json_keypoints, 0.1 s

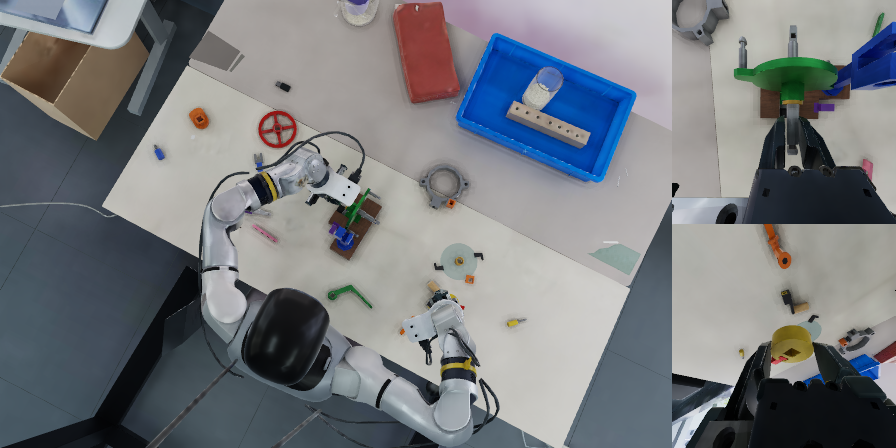R 204 -259 118, 30 -4 -95, 62 77 16, 46. L 327 40 80, -5 -48 -88, -99 13 -2, 12. Camera 49 -72 1468, 16 7 -98, 40 -91 0
{"right": {"points": [167.9, -254.2, 232.6, 183.3, -284.4, 112.9, 224.0, -234.0, 123.5]}, "left": {"points": [332.6, 97.4, 185.8, 311.2, 42.3, 80.1, 342.9, 38.2, 80.7]}}

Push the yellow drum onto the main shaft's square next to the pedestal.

{"right": {"points": [169.8, -253.5, 231.8, 198.8, -264.0, 115.5, 211.3, -248.7, 118.9]}, "left": {"points": [332.5, 97.4, 185.8, 317.1, 41.5, 80.2, 337.0, 39.0, 80.6]}}
